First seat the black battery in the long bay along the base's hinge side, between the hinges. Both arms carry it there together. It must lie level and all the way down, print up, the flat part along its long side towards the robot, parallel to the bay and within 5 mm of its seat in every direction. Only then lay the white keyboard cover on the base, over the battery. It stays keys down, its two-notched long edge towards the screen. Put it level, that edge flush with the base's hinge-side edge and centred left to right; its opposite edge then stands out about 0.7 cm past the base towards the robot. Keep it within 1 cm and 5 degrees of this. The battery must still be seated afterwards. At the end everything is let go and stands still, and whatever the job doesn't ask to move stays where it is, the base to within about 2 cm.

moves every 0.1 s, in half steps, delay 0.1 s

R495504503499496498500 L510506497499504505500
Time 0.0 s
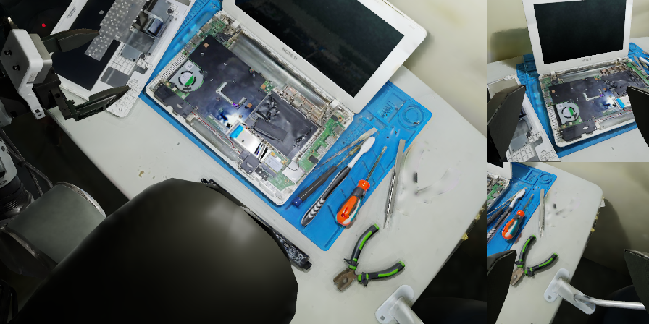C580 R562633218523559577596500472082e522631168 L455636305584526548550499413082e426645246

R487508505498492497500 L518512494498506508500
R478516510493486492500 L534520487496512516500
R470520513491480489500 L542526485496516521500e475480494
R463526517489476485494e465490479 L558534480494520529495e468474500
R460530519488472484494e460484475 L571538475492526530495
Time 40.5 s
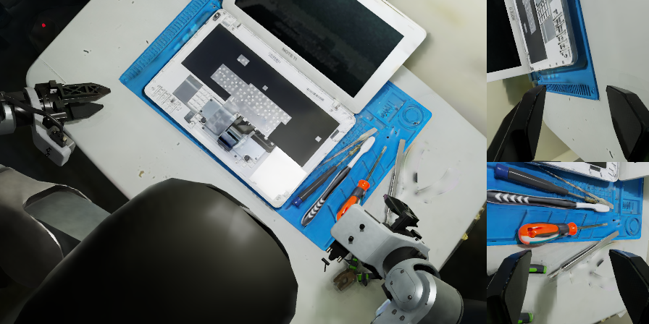C580 R543659257495583556559457568059e539632187 L440671304578553533452585479049e411607271

L498500508
L488510495498500508500
L485512490496500509500
L489510493498500508500
L494506497
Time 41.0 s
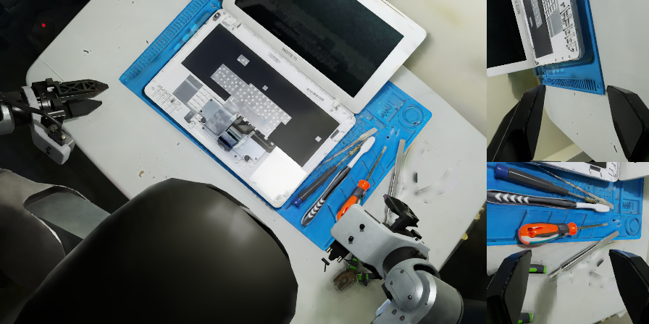C580 R543659257495583556559457568059e539632187 L441671305579551534453586481049e411606270

L496504498
L497504499
hold
hold
L496502498
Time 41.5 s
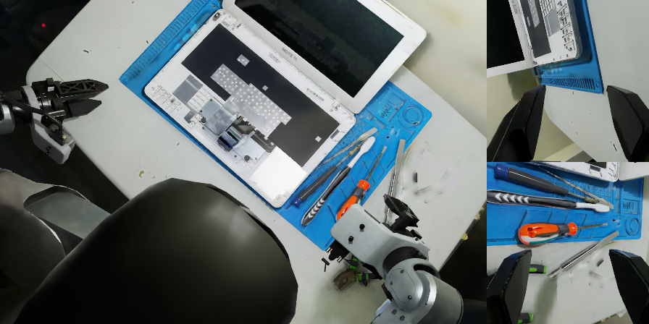C580 R543659257495583556559457568059e539632187 L440671305578552534452585481049e411606270

hold
hold
hold
hold
hold
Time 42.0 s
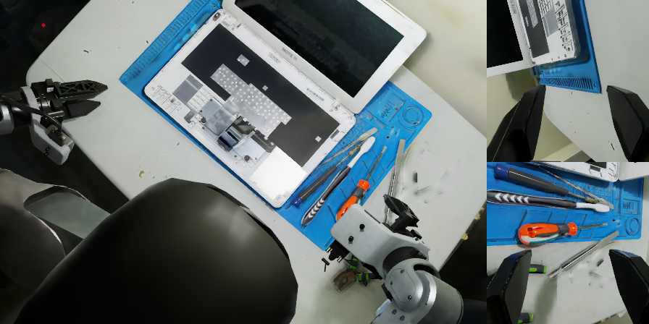C580 R543659257495583556559457568059e539632187 L440672305578552534451585480049e411606270

hold
hold
hold
hold
hold
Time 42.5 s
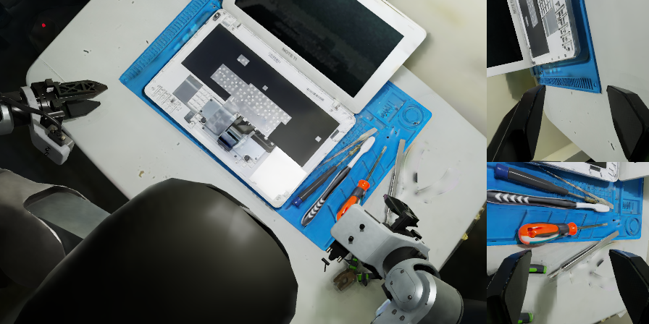C580 R543659257495583556559457568059e539632187 L440671305578552534451585480049e411606270

hold
hold
hold
hold
hold
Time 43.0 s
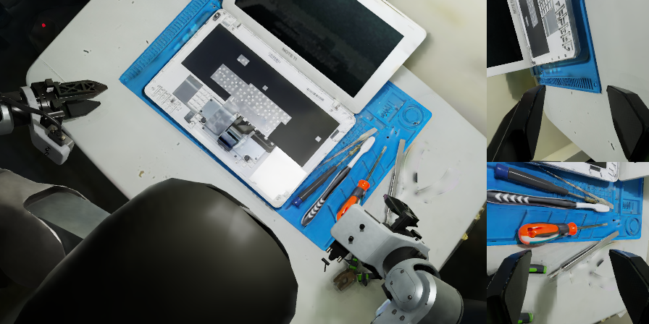C580 R543659257495583556559457568059e539632187 L440671305578552534451585480049e411606270

done
